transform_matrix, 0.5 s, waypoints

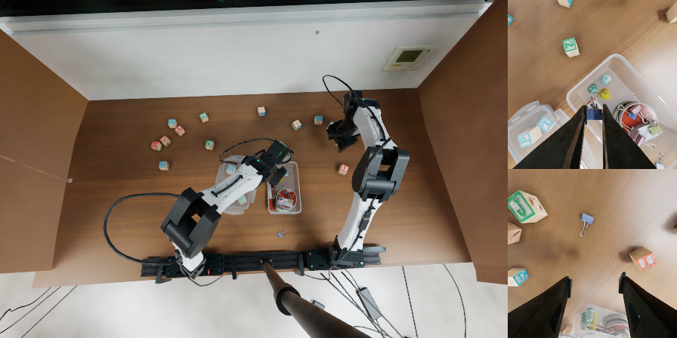R 432 -311 87, 1 3 -100, -90 -43 -2, 59. L 322 -57 105, 34 -30 -89, -67 -74 -1, 18. Camera 15 41 918, 36 -2 -93, -5 -100 0
right matrix: 0.428 -0.904 0.012 0.432 -0.904 -0.427 0.032 -0.311 -0.024 -0.025 -0.999 0.087; gripper: 0.059
left matrix: 0.660 -0.673 0.335 0.322 -0.604 -0.740 -0.297 -0.057 0.448 -0.006 -0.894 0.105; gripper: 0.018

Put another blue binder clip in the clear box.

right matrix: 0.203 -0.979 0.021 0.474 -0.979 -0.203 0.005 -0.363 0.000 -0.021 -1.000 0.067; gripper: 0.060
left matrix: 0.593 -0.720 0.361 0.260 -0.612 -0.694 -0.379 -0.084 0.523 0.004 -0.852 0.115; gripper: 0.003
